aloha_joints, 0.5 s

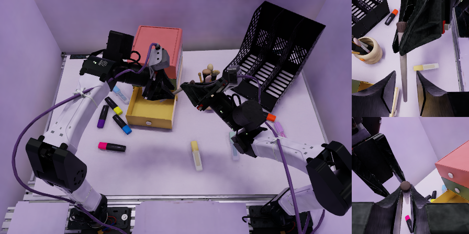R joints 38 80 40 63 -9 37, 309 2 327, 62 69 39, 76 -41 -50, 10. L joints -21 92 98 -52 60 43, 303 46 309, 2 -93 -37, -100 -2 0, 31. Camera -184 20 942, 53 2 -85, -1 -100 -3
[-0.365, 1.610, 1.702, -0.914, 1.048, 0.750, 0.38, 0.666, 1.393, 0.700, 1.099, -0.152, 0.640, 0.12]

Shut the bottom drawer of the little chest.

[-0.307, 1.573, 1.660, -1.000, 0.931, 0.797, 0.38, 0.637, 1.214, 0.777, 0.489, -0.015, 0.423, 0.00]
